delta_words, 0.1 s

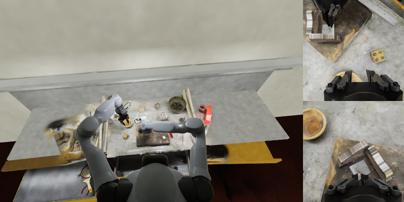R -91 1218 618, -9 94 33, 97 1 26, 8. L -249 1151 657, 15 98 -15, -71 0 -71, 34. Camera 1258, -2 78 63, 100 2 0

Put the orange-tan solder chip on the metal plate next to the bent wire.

R right 1 up 23 near 8 open 2 L right 0 tipaway 0 open 1
